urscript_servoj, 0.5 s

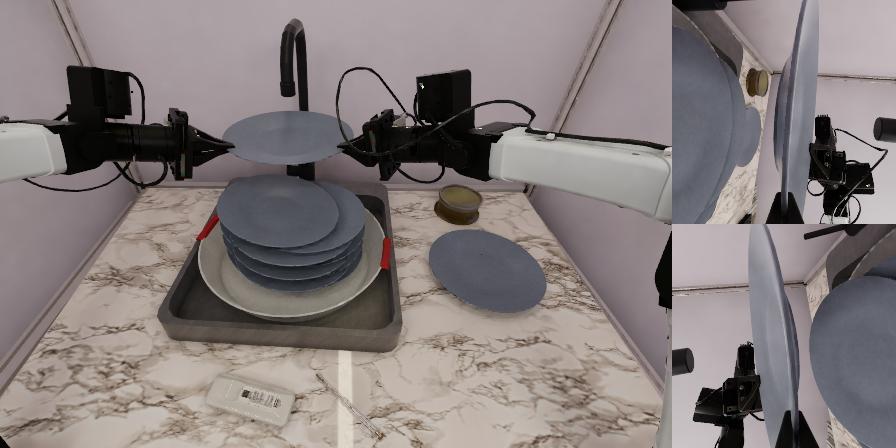R joints 33 115 101 -4 -27 82, 465 -17 287, 48 83 -28, -14 -25 -96, 3. L joints -11 101 82 -6 48 -73, 457 189 288, 47 -84 -27, 15 -22 96, 3. Camera -79 1 563, 77 -1 -64, 0 -100 2
servoj([0.5723, 2.0143, 1.7562, -0.0657, -0.4685, 1.4244]) # right
rq_move(247) # right
servoj([-0.1947, 1.7583, 1.4340, -0.1018, 0.8377, -1.2771]) # left
rq_move(247) # left

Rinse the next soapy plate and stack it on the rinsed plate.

servoj([0.5707, 2.0050, 1.7568, -0.0779, -0.4744, 1.4315]) # right
rq_move(255) # right
servoj([-0.1934, 1.7628, 1.4383, -0.0931, 0.8509, -1.2823]) # left
rq_move(255) # left
